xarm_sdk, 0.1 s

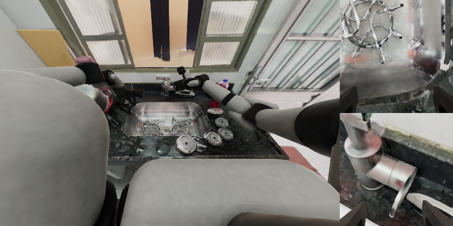R 692 -1 127, 74 42 -53, 50 -87 1, 51. L 448 266 128, -3 -20 -98, -99 11 1, 67. Base. Camera 64 58 488, 69 -1 -72, 0 -100 1
right.set_servo_cartesian([692.1, -1.4, 126.5, 179.4, -58.0, 30.3])
right.set_gripper_position(486)
left.set_servo_cartesian([448.2, 266.5, 128.1, 179.5, -11.5, -96.1])
left.set_gripper_position(631)
base.move(0.0, 0.0, 0.0)

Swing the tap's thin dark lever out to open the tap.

right.set_servo_cartesian([694.3, -0.7, 118.4, 179.8, -57.2, 29.7])
right.set_gripper_position(461)
left.set_servo_cartesian([448.2, 266.6, 128.0, 179.5, -11.5, -96.1])
left.set_gripper_position(642)
